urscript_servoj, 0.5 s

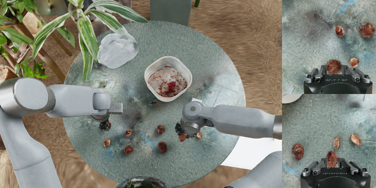R joints -155 -34 92 121 166 1 67, 322 -203 67, 0 0 -100, -41 -91 0, 26. L joints -52 -75 127 -105 -79 26 22, 399 137 65, 0 0 -100, -100 6 0, 35. Camera 31 -3 1242, 40 -2 -92, -8 -100 -1
servoj([-2.7073, -0.5970, 1.6034, 2.1160, 2.9052, 0.0089, 1.1692]) # right
rq_move(189) # right
servoj([-0.9084, -1.3176, 2.2239, -1.8261, -1.3827, 0.4503, 0.3763]) # left
rq_move(167) # left

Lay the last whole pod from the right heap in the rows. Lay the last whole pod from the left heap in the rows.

servoj([-2.7222, -0.7228, 1.6217, 2.1251, 2.9037, 0.0184, 1.1814]) # right
rq_move(255) # right
servoj([-0.9084, -1.3161, 2.2239, -1.8271, -1.3834, 0.4509, 0.3763]) # left
rq_move(255) # left
